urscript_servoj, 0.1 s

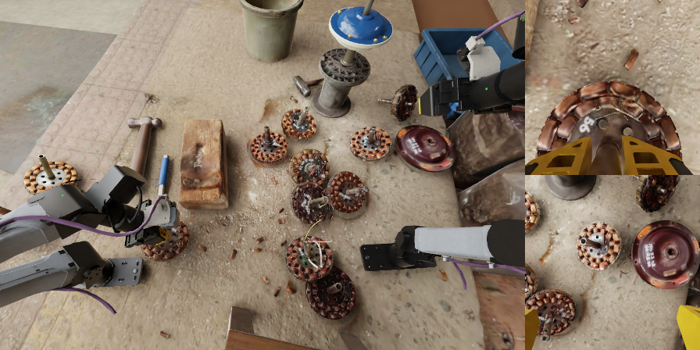R joints -12 76 97 -82 -5 -12, 275 -443 320, 48 -1 -88, 2 -100 2, 93. L joints -43 54 29 -47 24 34, 86 228 83, -7 -49 -87, -98 -11 14, 16. Camera -82 -3 716, 45 -4 -89, -6 -100 2
servoj([-0.2042, 1.3326, 1.6900, -1.4383, -0.0880, -0.2044]) # right
rq_move(0) # right
servoj([-0.7519, 0.9425, 0.5090, -0.8260, 0.4197, 0.6008]) # left
rq_move(210) # left

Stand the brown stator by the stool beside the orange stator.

servoj([-0.7463, 0.9208, 0.5551, -0.8019, 0.4511, 0.6045]) # left
rq_move(255) # left
